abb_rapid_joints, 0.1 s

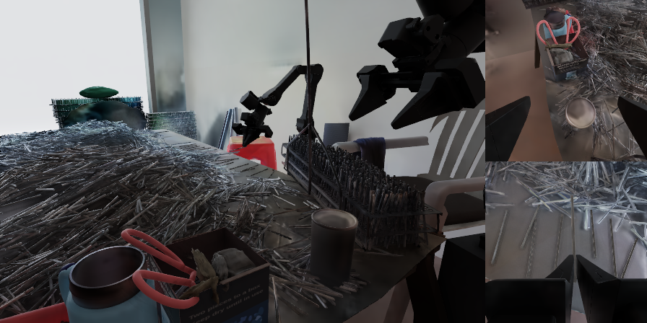R joints 6 84 41 -8 -22 -23, 343 -336 81, 54 44 -72, 61 -79 -3, 1. L joints 1 70 73 -44 0 0, 351 446 283, 75 2 -66, 2 -100 0, 86. Camera 641 804 332, -24 -93 -27, -97 25 0
T_ROB_R: MoveAbsJ [6.5,83.8,40.5,-8.1,-21.9,-22.7], vmax, fine, tool0;
T_ROB_R: g_MoveTo 1.0;
T_ROB_L: MoveAbsJ [0.6,69.9,73.0,-44.5,-0.4,-0.2], vmax, fine, tool0;
T_ROB_L: g_MoveTo 86.0;

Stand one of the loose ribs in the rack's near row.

T_ROB_R: MoveAbsJ [7.8,81.4,41.3,-13.1,-21.7,-12.4], vmax, fine, tool0;
T_ROB_R: g_MoveTo 0.0;
